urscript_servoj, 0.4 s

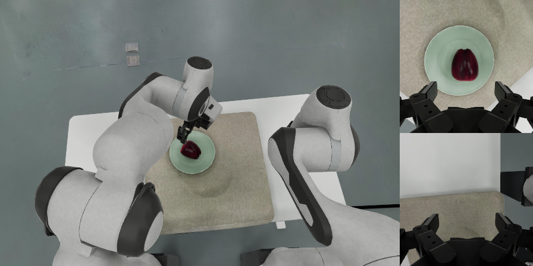R joints -1 -40 1 -155 1 113 45, 324 -249 307, -3 0 -100, -100 1 3, 85. L joints -14 9 -9 -122 4 117 55, 460 60 193, -21 13 -97, -79 56 25, 84. Camera 32 28 1155, 41 0 -91, -4 -100 -2
servoj([-0.0163, -0.7036, 0.0096, -2.6974, 0.0138, 1.9671, 0.7831]) # right
rq_move(0) # right
servoj([-0.2476, 0.1563, -0.1555, -2.1332, 0.0612, 2.0381, 0.9595]) # left
rq_move(2) # left

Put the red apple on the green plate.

servoj([-0.2443, 0.1624, -0.1618, -2.1278, 0.0575, 2.0378, 0.9603]) # left
rq_move(1) # left
